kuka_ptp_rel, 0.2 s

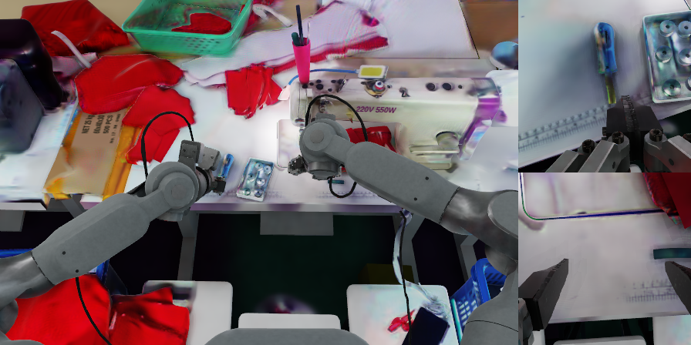R joints 29 63 -68 79 152 -28 67, 646 -93 43, 35 -4 -94, -8 -100 1, 81. L joints -11 -41 47 -103 -119 41 -52, 606 145 72, 54 -16 -82, -26 -97 1, 0. Camera 14 12 990, 56 3 -83, 2 -100 -2

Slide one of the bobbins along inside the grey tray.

R: PTP_REL {A1 -0.10, A2 -1.60, A3 0.62, A4 -0.95, A5 0.26, A6 -3.40, A7 -0.30}
R: GRIP(81.7)
L: PTP_REL {A1 -0.40, A2 -2.82, A3 0.55, A4 2.35, A5 -0.61, A6 -0.02, A7 -1.33}
